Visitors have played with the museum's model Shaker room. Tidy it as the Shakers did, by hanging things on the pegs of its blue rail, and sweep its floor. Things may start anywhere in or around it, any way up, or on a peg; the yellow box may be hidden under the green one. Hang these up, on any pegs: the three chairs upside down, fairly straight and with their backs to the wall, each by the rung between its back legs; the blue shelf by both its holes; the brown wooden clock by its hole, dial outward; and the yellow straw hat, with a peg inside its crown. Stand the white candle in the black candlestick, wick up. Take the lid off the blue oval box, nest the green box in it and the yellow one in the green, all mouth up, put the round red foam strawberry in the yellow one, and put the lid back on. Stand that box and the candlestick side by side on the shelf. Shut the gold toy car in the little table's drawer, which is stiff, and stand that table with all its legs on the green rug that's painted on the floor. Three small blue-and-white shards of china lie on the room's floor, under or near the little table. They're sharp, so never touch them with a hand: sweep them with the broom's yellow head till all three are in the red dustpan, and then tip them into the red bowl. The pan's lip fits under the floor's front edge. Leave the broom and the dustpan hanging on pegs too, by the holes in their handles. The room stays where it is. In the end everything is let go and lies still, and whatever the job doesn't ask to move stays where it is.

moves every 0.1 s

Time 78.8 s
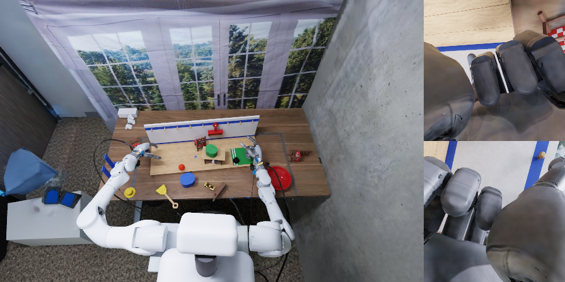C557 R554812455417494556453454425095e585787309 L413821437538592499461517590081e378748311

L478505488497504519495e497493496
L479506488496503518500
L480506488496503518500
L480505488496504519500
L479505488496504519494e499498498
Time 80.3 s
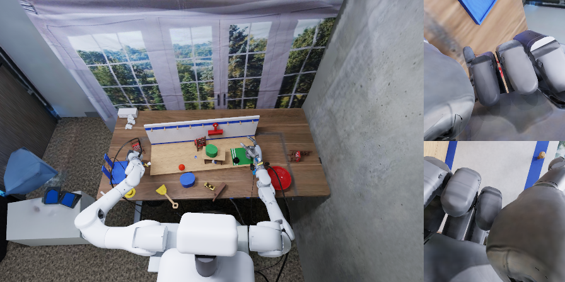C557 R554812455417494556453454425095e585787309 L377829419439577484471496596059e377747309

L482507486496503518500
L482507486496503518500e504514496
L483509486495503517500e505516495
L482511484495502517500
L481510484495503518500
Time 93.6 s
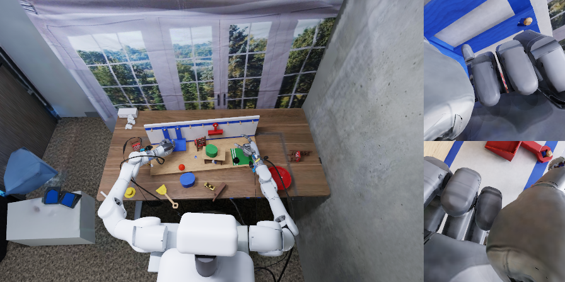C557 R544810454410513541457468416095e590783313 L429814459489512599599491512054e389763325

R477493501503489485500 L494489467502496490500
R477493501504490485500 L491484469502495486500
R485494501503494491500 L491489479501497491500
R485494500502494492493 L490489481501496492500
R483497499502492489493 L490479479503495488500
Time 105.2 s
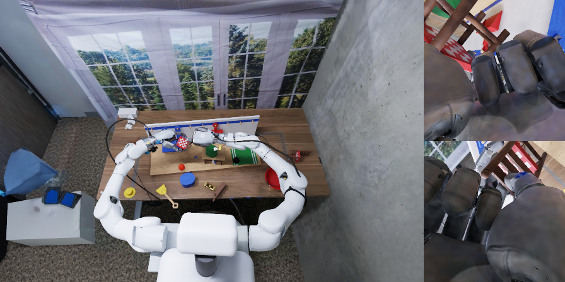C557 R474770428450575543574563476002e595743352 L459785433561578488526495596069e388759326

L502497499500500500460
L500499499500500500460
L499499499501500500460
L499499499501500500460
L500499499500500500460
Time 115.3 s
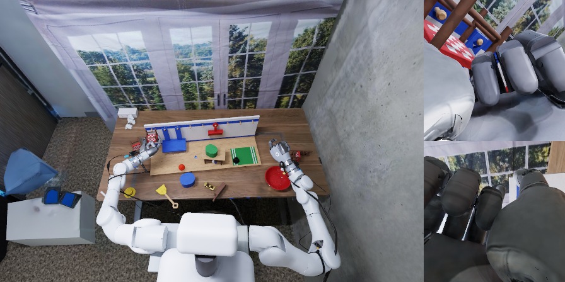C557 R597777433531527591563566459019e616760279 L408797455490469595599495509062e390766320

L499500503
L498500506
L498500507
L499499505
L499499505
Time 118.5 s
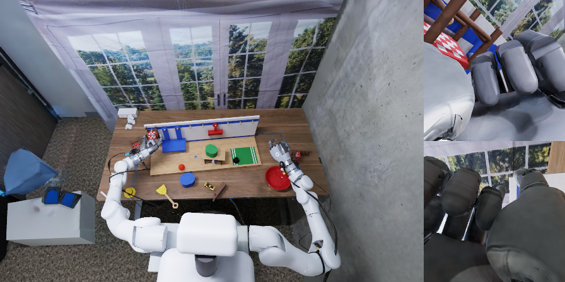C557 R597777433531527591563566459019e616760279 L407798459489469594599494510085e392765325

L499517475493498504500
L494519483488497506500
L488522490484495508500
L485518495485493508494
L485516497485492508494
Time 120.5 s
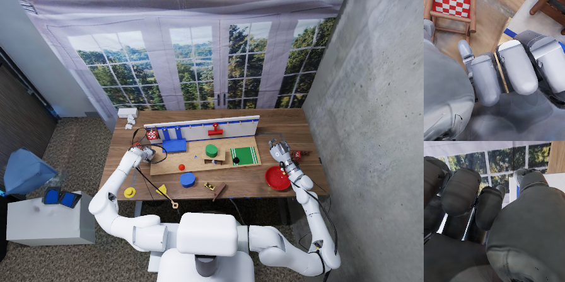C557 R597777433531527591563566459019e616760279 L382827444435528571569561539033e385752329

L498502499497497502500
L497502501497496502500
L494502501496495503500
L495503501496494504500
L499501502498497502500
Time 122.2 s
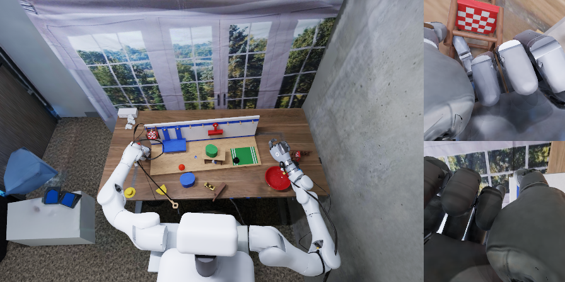C557 R597777433531527591563566459019e616760279 L372832449429529565563567539009e391752338

L499502499500500501490
L499501498500500501495
L499501498
L500502498
L499494498
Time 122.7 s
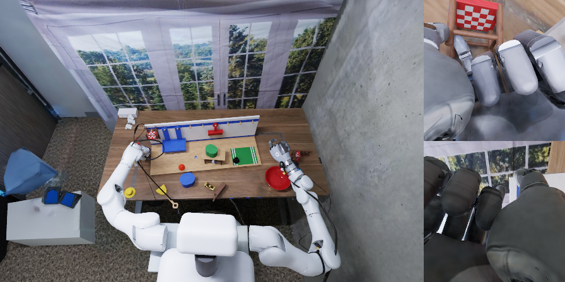C557 R597777433531527591563566459019e616760279 L372832448429528565562568539007e390752338

L499486498
L498478500
L498473502
L499482502
L499492502
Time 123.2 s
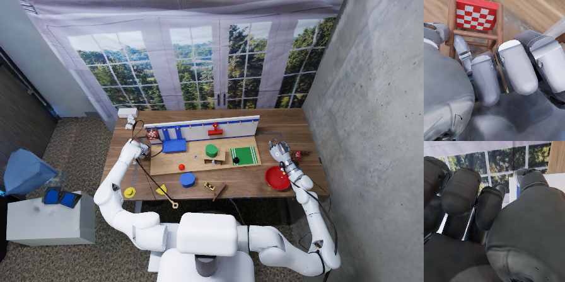C557 R597777433531527591563566459019e616760279 L372824448429528565562568539006e388749337

L499498500
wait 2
L499493499502498495496
L499488498504495491496
L496480497507493488496
L498479495508491486496
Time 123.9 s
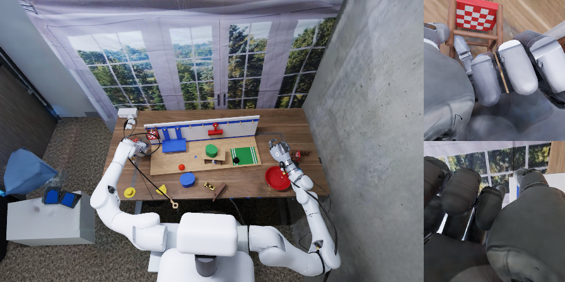C557 R597777433531527591563566459019e616760279 L373819447429535561569555547006e386748333

L496477495507490486496
L498477495507490485496
L500475497507489485496
L501474497507489486496
L505472498507489486496e494495488
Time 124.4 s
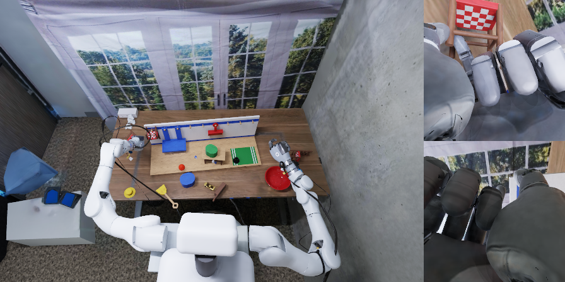C557 R597777433531527591563566459019e616760279 L375807446431549553570528565006e382747327

L507472499507489485496e494496489
L505468499506489486496
L507466498506489486496
L513463498506490485496
L516462497506490484496e497501490
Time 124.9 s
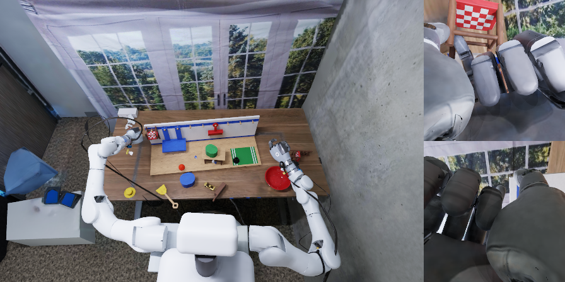C557 R597777433531527591563566459019e616760279 L382790444437563546561503579006e381748323

L520460496506490483496e497500490
L519459494505490485496
L524460495504490484496
L530461497504490483496
L533464499503490484496
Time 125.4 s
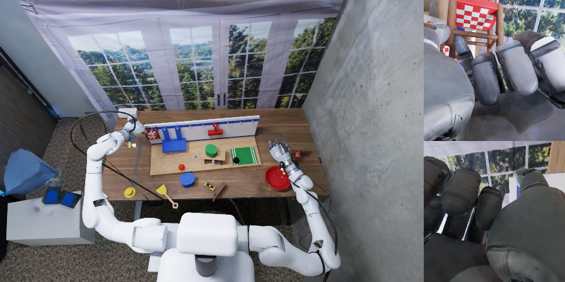C557 R597777433531527591563566459019e616760279 L395769442451578539542482589006e381751320

L536468500503490485496e505511501
L536474501502490486496e506512502
L533480500501490487496
L527487500501493490496
L530489501502493490496
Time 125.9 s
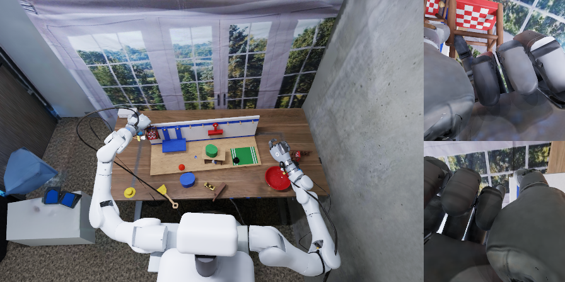C557 R597777433531527591563566459019e616760279 L410758442463587533520472594006e385758322

L534490501502491488496
L530492500502494491496
L531495500502494490496
L534496501503491487496e511515502
L531499500502494490496e506509500
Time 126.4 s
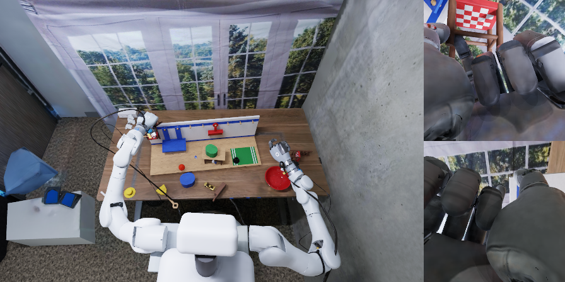C557 R597777433531527591563566459019e616760279 L425754442476592532500467594006e392766324

L530505499502494491496
L533506500503492488496
L532508498502495490496
L532510498502495490496e512513500
L534511499503492488496e516516499
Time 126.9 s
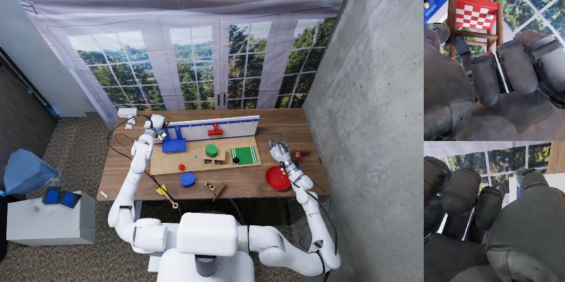C557 R597777433531527591563566459020e616760279 L437756442488593535480464591006e399774324

L530513498501495491496
L532516498501495490496
L531517500502491488496
L531517498501495490496
L531520499500495489496e522513501
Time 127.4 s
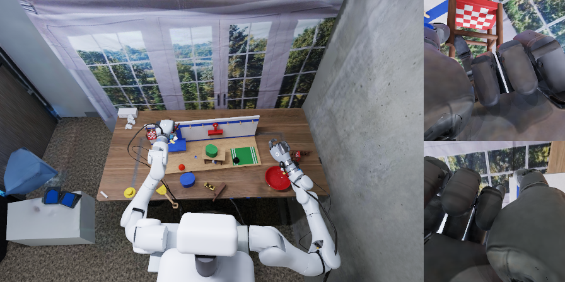C557 R597777433531527591563566459020e616760279 L450762442500593537462466586006e410782324

L528521503500491487496e528514503
L528521502499494490496
L528521504498494490496
L526523508498491489496
L526521507498493491496
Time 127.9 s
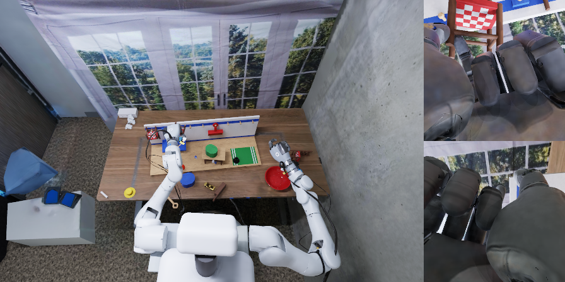C557 R597777433531527591563566459020e616760279 L462773444511593536443476579006e425788326

L526520509498492491496
L524519513498490490496
L524517510497493491496
L520513510497493492496
L515510511497492493496
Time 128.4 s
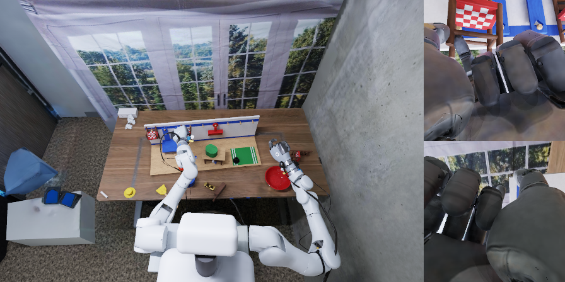C557 R597777433531527591563566459020e616760279 L470781449518592534429488569006e442789329

L515509510498494494496
L512506508498495495496
L508505506499496497496e523497502
L507503506499497497496e523497500
L506505505498496497496
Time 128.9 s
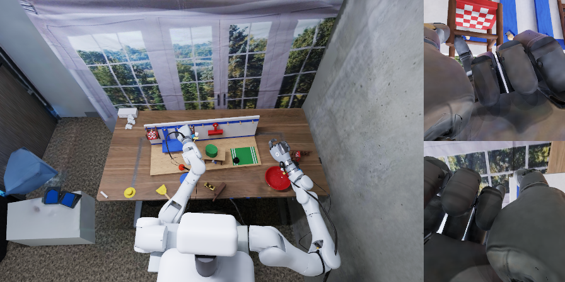C557 R597777433531527591563566459020e616760279 L475784453521592534423495563006e453787332

L504505505498496497496
L505502505499496497496
L504502506499496497496
L504502505499497498496
L502500502
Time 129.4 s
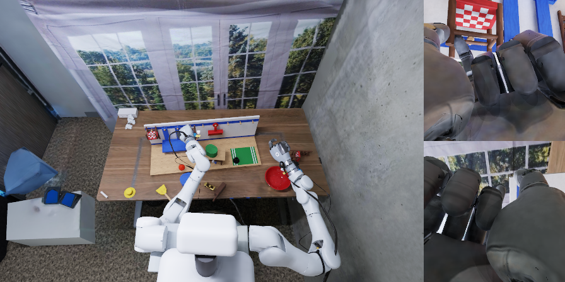C557 R597777433531527591563566459020e616760279 L477786455523592533419499559006e458785334

hold
hold
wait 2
L500501503
L500501506501499501496
L500501508502498502496
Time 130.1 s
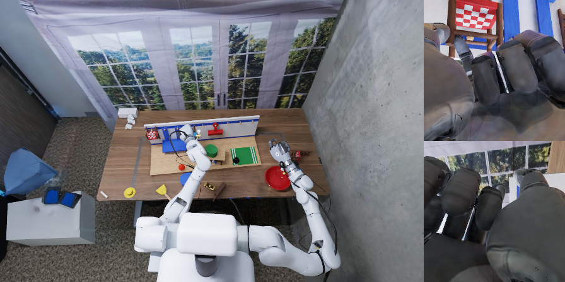C557 R597777433531527591563566459020e616760279 L476786456521592534418498557006e459784334

L501501507
L502501507
L500500508
L499500508
L498499508
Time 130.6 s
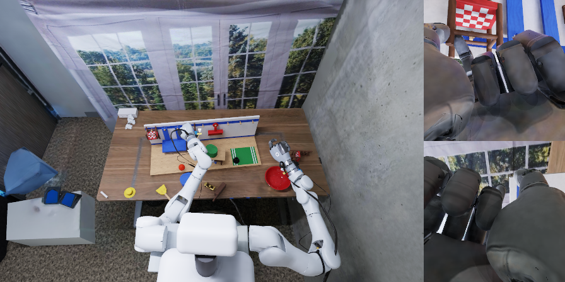C557 R597777433531527591563566459020e616760279 L477787460521591535418497557006e460782336

L499499508
L499499505
L500502502
L500506501
L500508500
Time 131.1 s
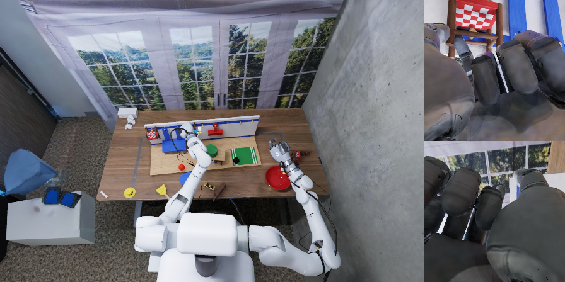C557 R597777433531527591563566459020e616760279 L477787462521591535418497557006e460782337

L500506500
L500503500
hold
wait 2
L500501500500500500514
L500501500500500500513
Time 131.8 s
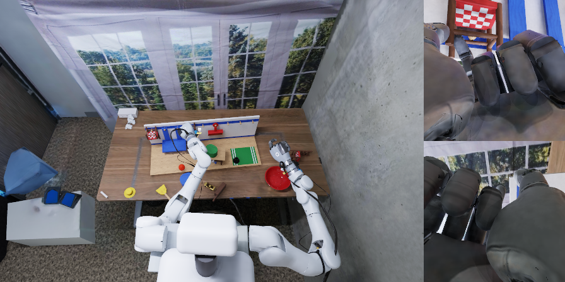C557 R597777433531527591563566459020e616760279 L476788462521591535418497557010e460782337

L500501499500500500508
hold
hold
hold
R489507497495499501500 L499499497500500500514
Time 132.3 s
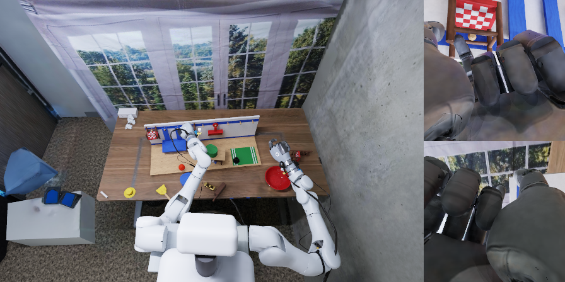C557 R597778432531528591563566458020e616759279 L476788462521591535418497557018e460782336

R478514493491497502500 L497498495500500500514
R470517489488496502500 L495492494500500500506
R470518489487496501500 L495487493
R471515489489496501500 L496484494
R472514489489496501500 L494483493501501502500
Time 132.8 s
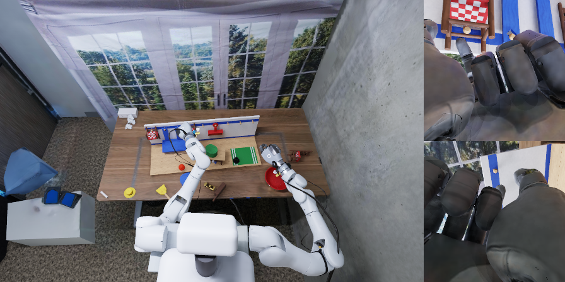C557 R583787428524548584562559449020e618756280 L475783458521591535418497557027e458783336

R471516487488496501500 L490481491503503505500
R472515487489496501500 L489482490503503506500
R471516487488496502508 L482491485503503508500e485513484
R471517486488496502508 L476496482504504511500e478517476
R472515486489496501500 L471502479504504511500
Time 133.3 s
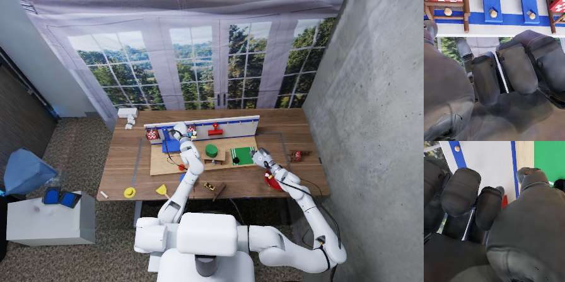C557 R569796421517566573563550440026e620752283 L467776452511591540423482562027e450788330

R472515485489496501507 L469504478503503512500
R472514485489496501507 L467505477503503512500
R473515484488496501500 L467505477503503512500
R483509490493497500500 L477505484501502508500
R483508490493497500506e497508508 L478505484501502508500
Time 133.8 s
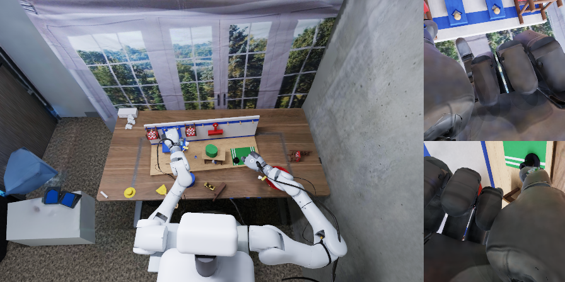C557 R558803414512579560565540435034e621750288 L453777443498589545431466564027e433793318

R478513486490496501506e496511511 L474503481502503511500
R472513485490496502500 L467505477502503512500
R483507491494497501500 L477506483501502508500
R482508489493497502507 L477505483501501509500e478499473
R479512486490497502507 L474504480502502511500e473496467
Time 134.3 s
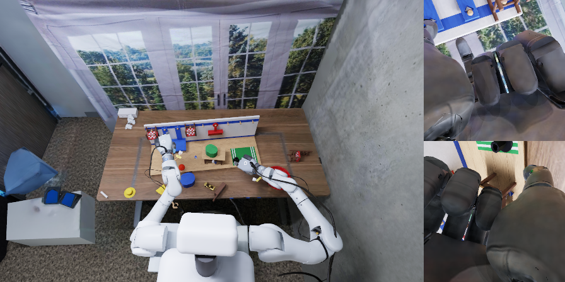C557 R547809407505588547567532433041e619754294 L441778435485585550441452565027e419793305

R476515483489496501500 L468506476502502512500
R484509490493497501500e495509511 L478506482500502508500
R483509490493497501505e494511511 L478506482500502508500
R480512486490497501505 L474503480502502511500
R475514483489496502500 L469505476501502513500
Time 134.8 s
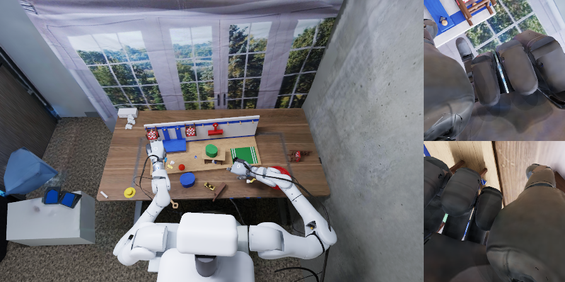C557 R537815400501595531570522432047e617758300 L428778426473580554453440565027e405787290

R484509491493497501500 L479506482499502508500
R484509491493497501500 L478505482500501509500
R481512487490497501500 L474502479501502511500
R477514483489496502500 L471506475500503512500
R484509490493498501500 L479505482500502509500
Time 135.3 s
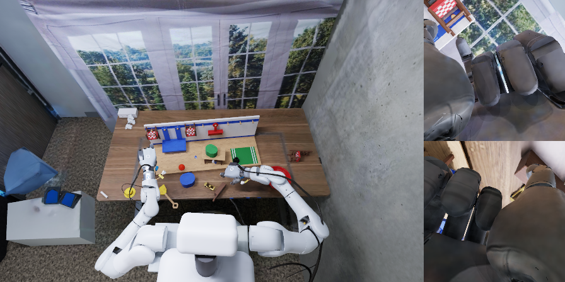C557 R527821393497599515573513433047e613763307 L416779417463573558466431565027e394776275

R486510492493498501500 L479506481499501509500
R484513489490497501500 L475503478500502510500
R481516487489496501500 L470504475500503512500
R487510492493498501500 L479505482499501508500
R492510495494498501500 L478506481499501508500
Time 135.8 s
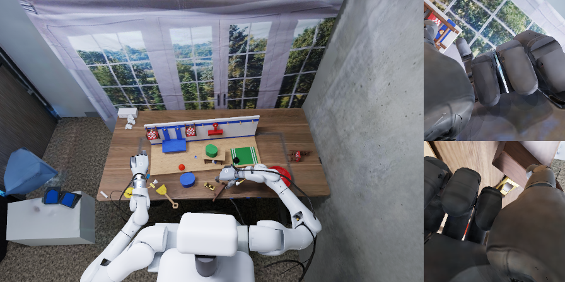C557 R520827388494600500576505435047e609767313 L406779408454565561480426564027e389765262

R495511496494498500500 L477503480500503510500
R495511496494499500500 L474505479499501510500
R495509497495499500500 L478506482499501507500
R497506499497499500500 L487504489499501504500
R499501500 L488503491499500504500
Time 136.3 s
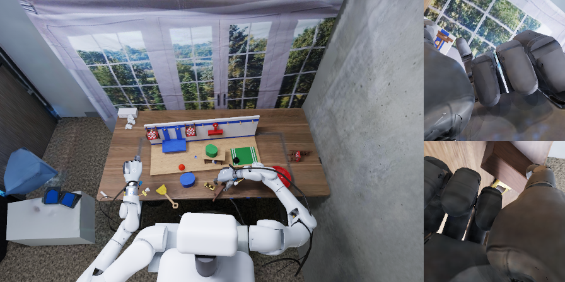C557 R518832387494599492577500436047e606769316 L397780401449559563491424564027e388757253

L490501492500500504500
L489502492500500503500
L491502493500501503500
L491501493
L492502494499500502500
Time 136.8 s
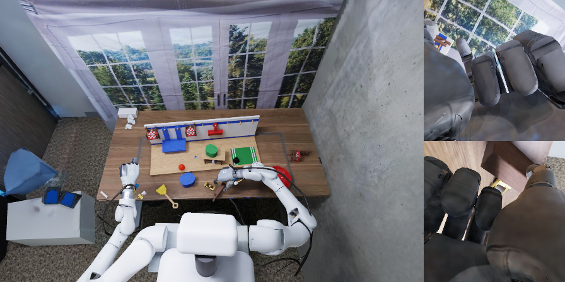C557 R518831387493599492577500436047e606769316 L393780398447556564496423564027e388754249

L493501494499500503500
L493501495
L494501496500500502500
L496501498
hold
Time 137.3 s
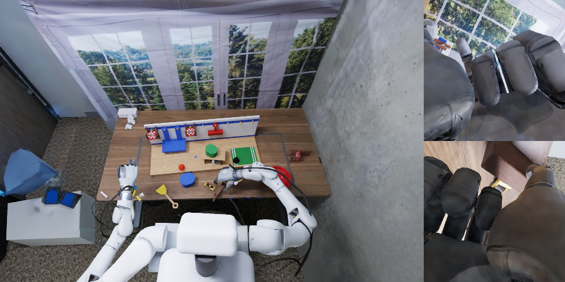C557 R518831387494599492577500436047e606769316 L391780396445554564499423564027e388752248

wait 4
R499511500
R499522499
R498523497
R497520496
R496512496500500500480
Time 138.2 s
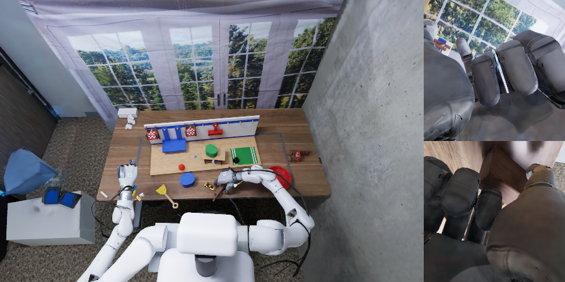C557 R518840386494600493577500436042e604771316 L390780396445554564499423564027e388752248

R494506494499500500480
R495501495499500501465
R497500498500500501473
R498500499500500501479
R498500500500500500479
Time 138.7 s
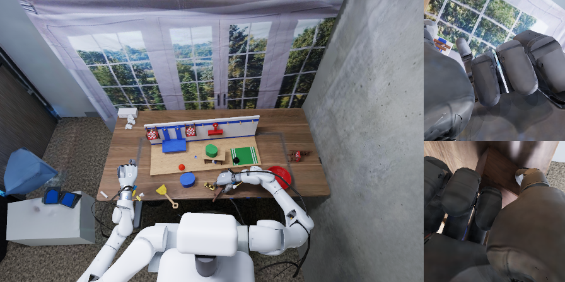C557 R517841385494600492577499437024e604772316 L390780396445554564499423564027e388752248

R499500500500500500479
R499492500
R499485500
R499478502
R500475503
R500483504
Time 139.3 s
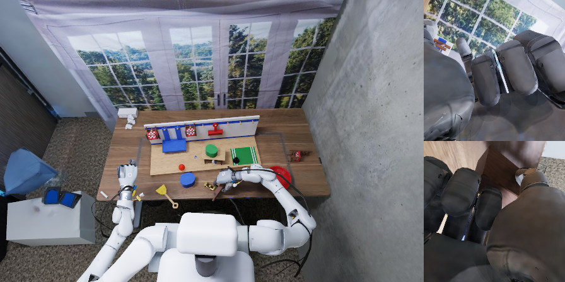C557 R516833384494599491578499437024e605770316 L390780396445554564499423564027e388752248

R500493504
R500499502
R500499502
R500499502
R500499502
R500499502
R500499502
R500499502
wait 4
R499488506505501499490 L509501505498501495500
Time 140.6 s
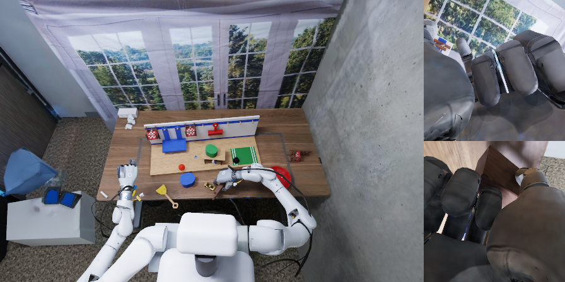C557 R516831386494600493577500436024e606769316 L391781396446555563498424565027e388752248

R499476512510502498490 L519502510496501490500
R498470517512502497490 L525498514495502489500
R498472519511503497490 L527497515495503488500
R497474519510503498490 L525496513496503490500
R498474521511503498490 L524496513496502490500
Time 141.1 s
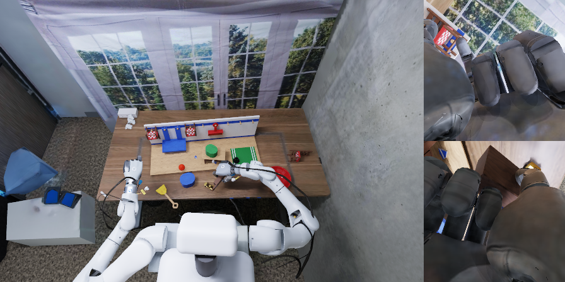C557 R516818396500599512574508433024e607768315 L401783401460571557485433573027e386754253

R498473523512503497490 L525498513496502489500
R496472523512503497490 L526497514496503489500
R495471522512503498490 L526497513495503489500
R495471522512503498490 L525496513495503489500
R496472522511503498490 L525495513496503489500
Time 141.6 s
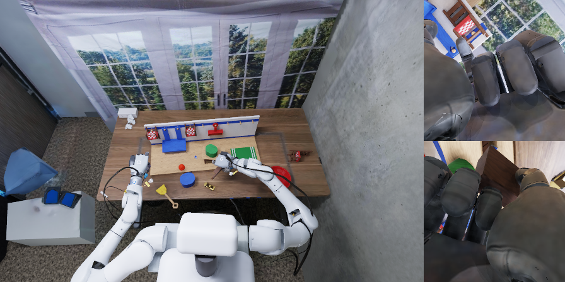C557 R516805408508594533570518431024e606768317 L413784406478584550475445580027e385758261

R496472521511503499490 L524495513496503489506
R497471522512503499490 L525496512495503489506
R497473521511503498490 L523496512495503490500
R496472521511503498490 L523495512495503490506
R495472521512504498490 L523495512495503489505
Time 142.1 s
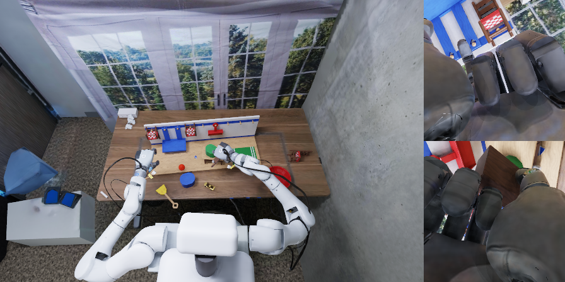C557 R517791420515585551566530431024e604768321 L425784411497591540469461587035e384762271

R495474518511503499490 L521495512496503490500
R495474517510503499490 L520495512495503490506
R497472520511504498490 L522496512494503489506
R495474518511503498490 L520495511495503490500
R495476516510502499490 L523495512494504488506
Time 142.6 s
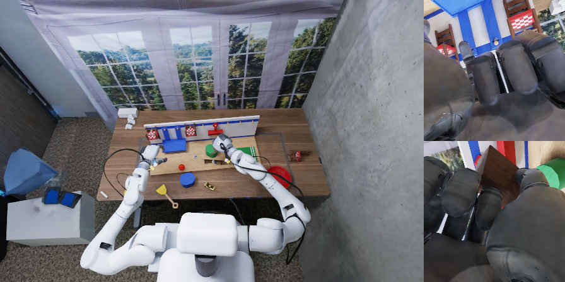C557 R517778431522572565563540433024e601769325 L436784415518594529468478592042e384766282

R496476517510503499490 L528496514492504486506
R497485510506502499490 L530494516492504485507
R496496501 L530493517492505484505
R497501498 L529493517492505484508e504505534
R498501499 L529493517492504485506e505504534
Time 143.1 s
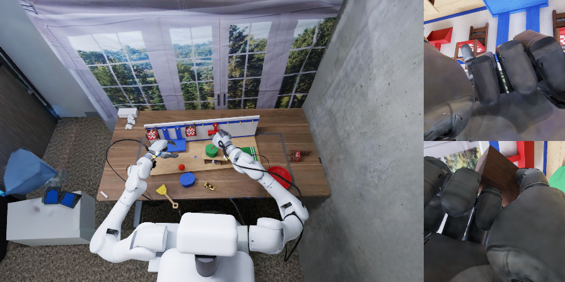C557 R516772435525567570562544435024e599769327 L451783421545589510473503596053e387771297

R498501499 L528494516491504486508
R498501499 L530494515491505485506
R498501499 L530493516491505484507
R498501499 L530493516490505484505
R498501499 L531493515490505485506
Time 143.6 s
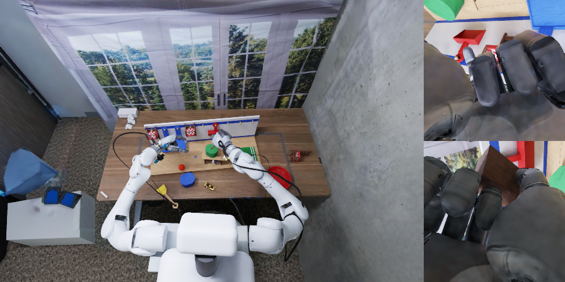C557 R516772435525567570562545435024e599769327 L466782427567573489485528595064e394774313

R498502498 L531493515490505485505
R499501499 L531494514489505485500
L531494515489505485500
L532493514490505485500
L532494513489505485500
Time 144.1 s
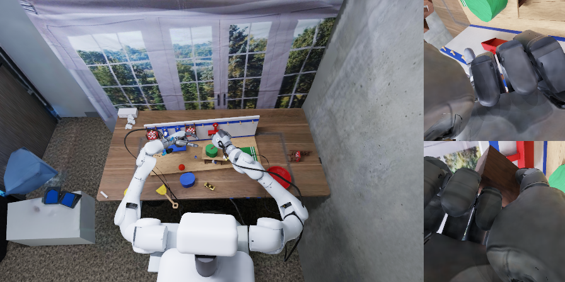C557 R516773435525567570562544435024e599769327 L481780433582549470503548587067e404777326

L531495511489505485500
L528495509490504486500
L519496506493503491500
L516497503494503493500
L515497503494503493500
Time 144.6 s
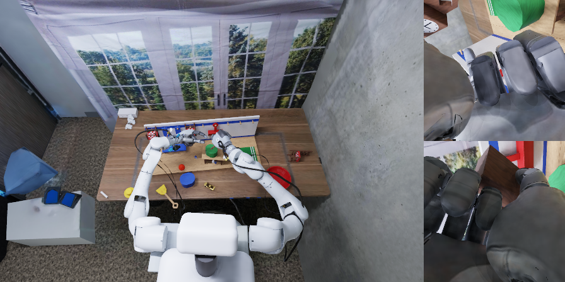C557 R516773435525567570562544435024e599769327 L492779435587528459518559579067e412777335

L515498502494503493500
L512498501495502494500
L508498500497501496500
L507499499498502497500
L507499499497502496500e501497504
